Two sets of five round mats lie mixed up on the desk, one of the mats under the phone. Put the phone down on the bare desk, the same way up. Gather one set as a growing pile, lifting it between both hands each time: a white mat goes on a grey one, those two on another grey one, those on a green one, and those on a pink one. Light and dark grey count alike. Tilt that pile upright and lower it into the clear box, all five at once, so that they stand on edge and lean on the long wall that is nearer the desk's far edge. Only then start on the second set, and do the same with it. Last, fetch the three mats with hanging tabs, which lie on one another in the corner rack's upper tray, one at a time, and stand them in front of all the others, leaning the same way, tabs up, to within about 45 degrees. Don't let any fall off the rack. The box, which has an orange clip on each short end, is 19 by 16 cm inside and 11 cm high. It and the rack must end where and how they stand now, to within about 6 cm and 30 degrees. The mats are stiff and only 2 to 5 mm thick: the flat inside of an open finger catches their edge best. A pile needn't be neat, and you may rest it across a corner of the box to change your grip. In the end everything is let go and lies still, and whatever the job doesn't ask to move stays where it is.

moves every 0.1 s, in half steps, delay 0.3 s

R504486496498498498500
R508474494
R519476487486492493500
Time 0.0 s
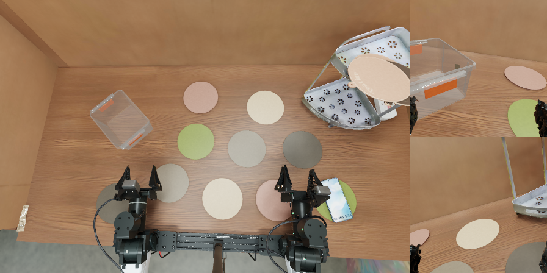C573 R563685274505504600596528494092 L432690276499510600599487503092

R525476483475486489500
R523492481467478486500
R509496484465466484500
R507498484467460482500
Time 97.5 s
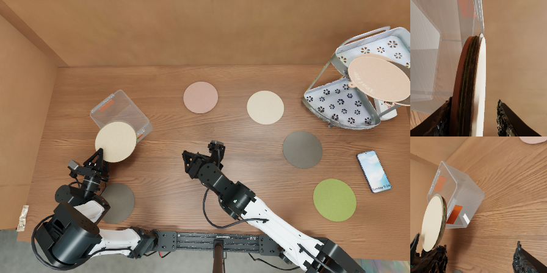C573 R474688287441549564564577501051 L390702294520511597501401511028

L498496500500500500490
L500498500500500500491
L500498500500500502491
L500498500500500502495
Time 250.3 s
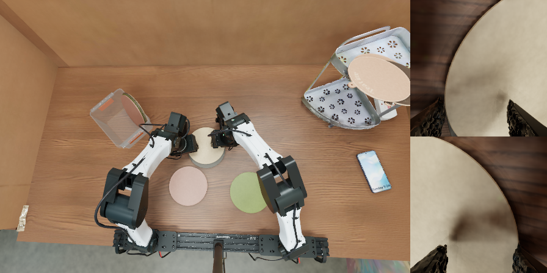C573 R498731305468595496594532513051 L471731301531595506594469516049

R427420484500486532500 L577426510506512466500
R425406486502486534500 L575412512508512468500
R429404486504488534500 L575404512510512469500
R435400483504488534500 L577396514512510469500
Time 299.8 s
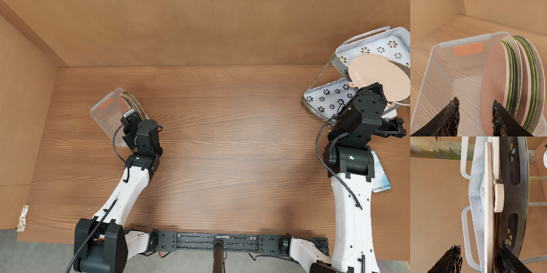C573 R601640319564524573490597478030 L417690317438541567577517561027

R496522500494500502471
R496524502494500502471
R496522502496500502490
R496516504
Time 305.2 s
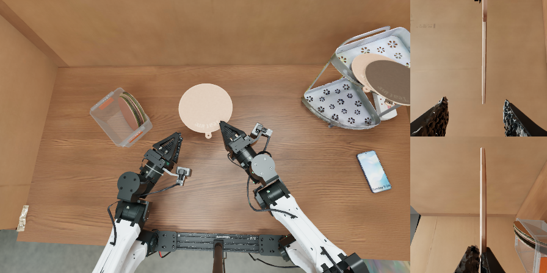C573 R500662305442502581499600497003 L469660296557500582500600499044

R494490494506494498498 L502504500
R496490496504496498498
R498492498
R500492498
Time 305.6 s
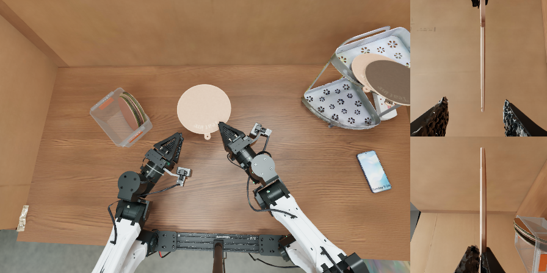C573 R499662304440502580500600498003 L470661295559501581500600499044

R500492500
R502492500
R502492500
R502492500
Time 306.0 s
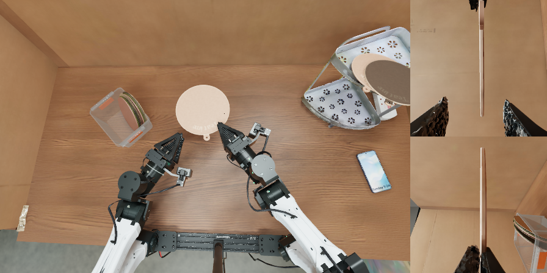C573 R499662304439502579501600498003 L470661295559501581500600499044

R502490500
R502490500
R502490500
R502490500
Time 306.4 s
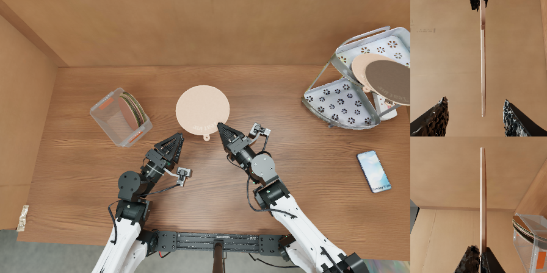C573 R499662304439502579501600498003 L470661295559501581500600499044

R502490500
R502490502
R500494502
R500496502
R500496502
R500496502 L509502512
R500496502 L519506521
L528508531
L526498533
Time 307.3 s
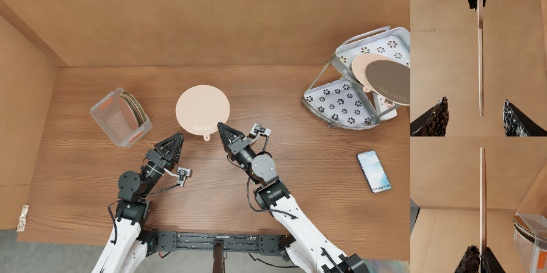C573 R499662304439502579501600498003 L470661296559500581500600500044

L515484527
L513468527506496498500
L513456527510498497500
L516454529510498497500
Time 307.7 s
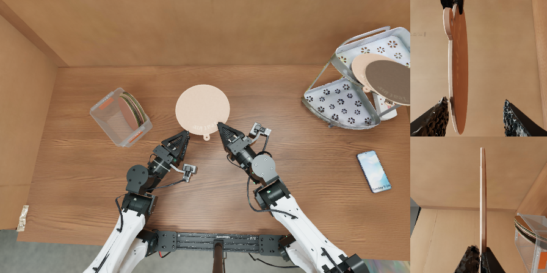C573 R499661304439501580501600499003 L475668299560505580499600494044

L513454527512498497500
R498504498 L511454521512498497500
R498504498 L509454522512498497500
R498504498 L511452521512498497500
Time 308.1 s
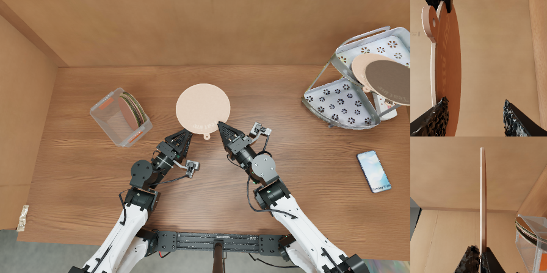C573 R499661304440501580500600499003 L476668302560506580498600494044

R498504498 L511452521510498495500
R498504498 L511452519512498495500
R498504498 L509450518512498495500
R498504498 L507450516512498495460
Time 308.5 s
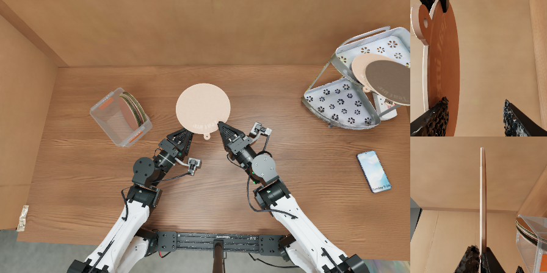C573 R499661304440501580500600499003 L477669304560506580498600494044

R498504498 L505448514512498495460
R500504500 L505454512510498497481
R502504502 L505460510508498498500
R504504502 L505460510508498498500
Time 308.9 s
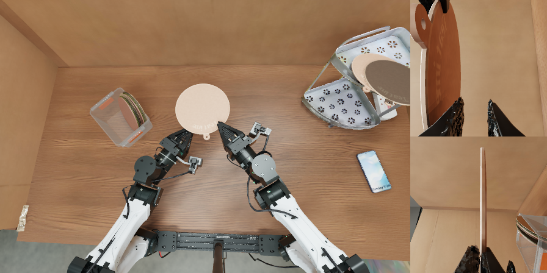C573 R499661304439501579500600499004 L478667304560505580498600495000

R504504502 L502470508506498498500
R502504502 L500486504
R502504502 L500488502
R502504502 L500488502
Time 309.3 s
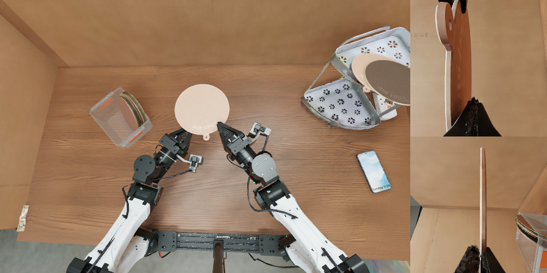C573 R498661304439501579500600499003 L478664305560502580499600498000

R502504500 L500488502
R502504500 L500488502
R502504500 L500490502
R500506500 L498492502
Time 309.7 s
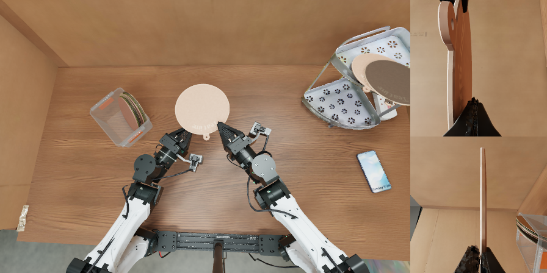C573 R499660304439501579500600499004 L479664306560502580499600498000

R500506500 L498492502
R500506500 L498494502
R500506500 L498494500
R500508500 L498494500
R500506500 L498494500
R500508500 L498496500
R500506500 L500494500
R500506500 L500496500
R500506500 L500496500
R500506500 L500496500
R500506500 L500496500
R500506500 L500496500
R500506500 L500496500
R500506500 L494504492
R500506500 L487512485
R500508500 L478518467
R500510500 L467524452
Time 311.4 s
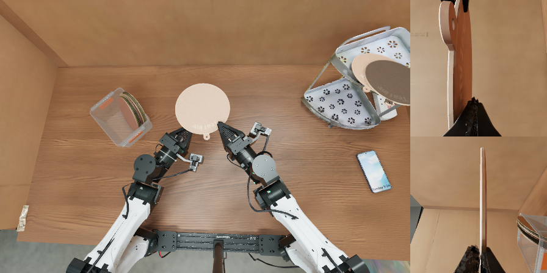C573 R499660304439500579499600500004 L479663306560502580499600499000

R500510502 L459518442
R502508504 L463516440
R504508504 L473516449494504502500
R508508508 L482512459
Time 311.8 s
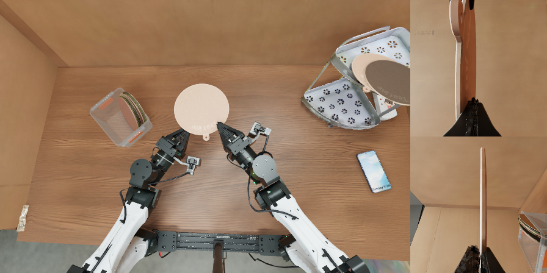C573 R498659303438500578499600500003 L475661302558499581500600501000

R511508509500506498498 L492516470498504500540
R504496506 L499532480492506500540
R502470502506500508498 L504560492484506503540
R498466498507498510498 L504566492480506505540
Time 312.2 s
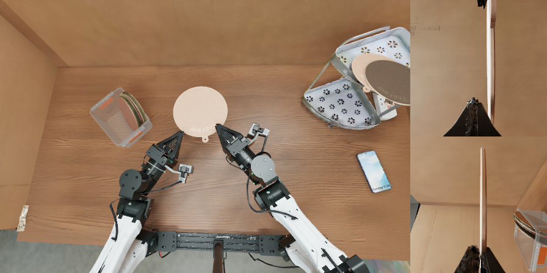C573 R498665303438505579504600496003 L470655296557493582501600507028

R498468498507498510498 L504566494480506505531
R498472498504498508498 L504566494480506505512
R498478498502498506498 L504558494484504503500
R498480498 L504550494486504503500
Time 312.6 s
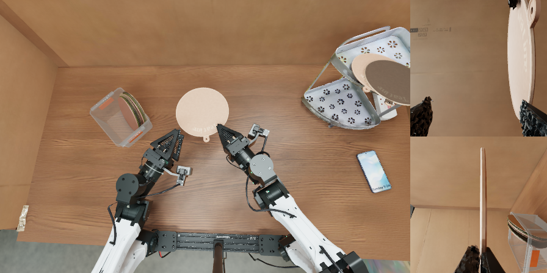C573 R498664303439503579503600498003 L470655296558495581501600506079

R498480498 L502534498490502503500
R498482498 L502514498
R498484498 L502502506
R500490498 L507496510
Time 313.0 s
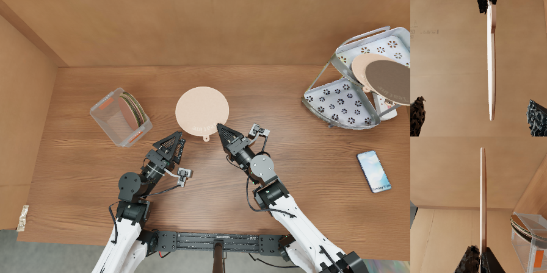C573 R498663304439502579501600498003 L471662295560500580500600500080

R500496500 L513486521504500498500
L520470529508498498500
L524460537510498497500
L528444541514498495500
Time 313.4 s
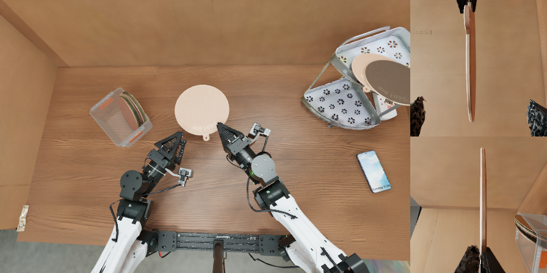C573 R498661303439501579500600499003 L471664296560503580499600497080

L526442545514496495500
L524452543512496497500
L518458533510494497500
L513456527512494497500
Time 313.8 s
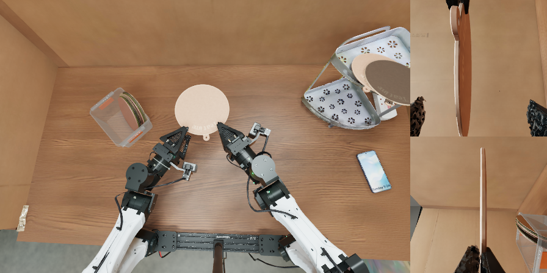C573 R498661304439501579500600499004 L475664301561502579499600498080

L513454523512494495500
L509460520510496497500
L505468514508496498500
L503472510508496498500
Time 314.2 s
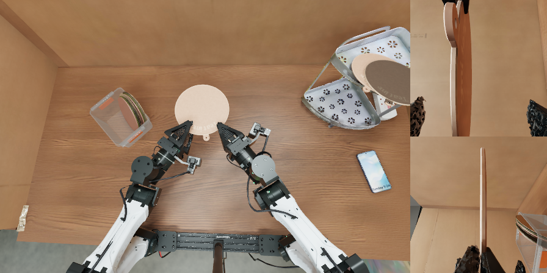C573 R498661303439501579500600499004 L478664305561503579499600497080

L502478508506496498500
L502482506506496498500
L502484506506496498500
L502484506
L502488504
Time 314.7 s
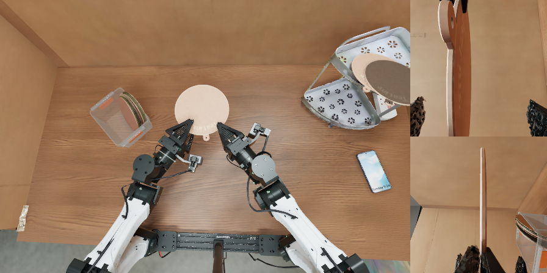C573 R498661303439501579500600499004 L478664305561503580499600497080

L502486504
L502488504
L502486504
L502488504
L500490504
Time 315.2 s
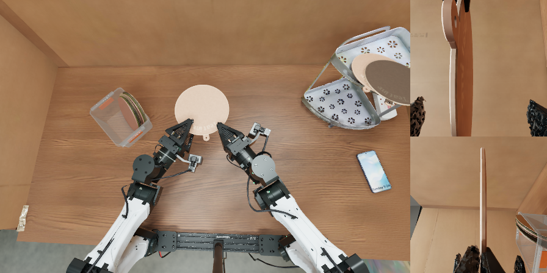C573 R498661303439501579500600499004 L478664305560502580499600498080

L500490504
L500490502
L502490502
L502490502
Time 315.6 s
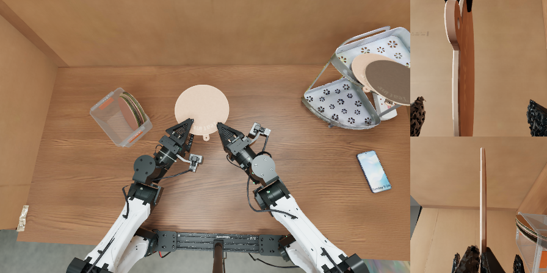C573 R498661303439501579500600499004 L478664306559501581500600499080

L502490502
L500490502
L500492500
L500496500
hold
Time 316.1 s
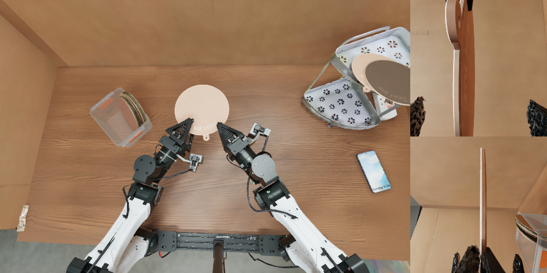C573 R498661303439501579500600499004 L478663306559501581500600499080

hold
L500490500500500500462
L500484500500500500462
L500486498500500500460
L500490496500500500460
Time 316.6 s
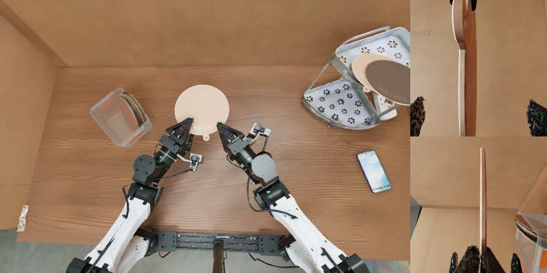C573 R498661303439501579500600499004 L478662306559501581500600499052

L500494496500500500470
L498492494502500500493
L498494494
L498494494
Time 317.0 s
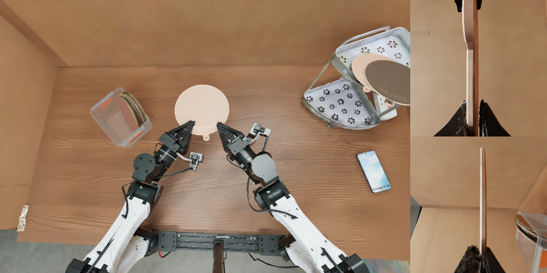C573 R498661303439501579500600499003 L479661306559501581500600498004

L500494494
L500496496
L500498496
hold
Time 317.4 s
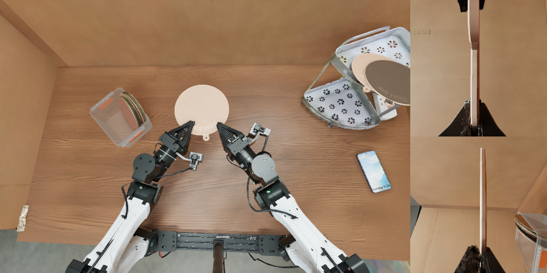C573 R498661303438501579500600499003 L478661306559501581500600499004

hold
R500504500
R500504500
R500504500
R500504500
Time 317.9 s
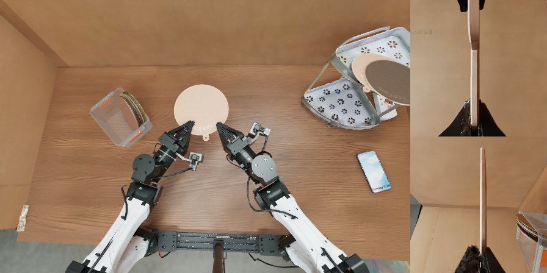C573 R498660303438500579500600500004 L478661306558501581500600499004

R500504500
R500504500
R500504500
R500504500
R500504500
R500504500498500500540
R500504500498500500540
R500504500500500500526 L500506500
L502514504
R500504500 L502514504
R500504500 L500514504
R500504500 L500514504
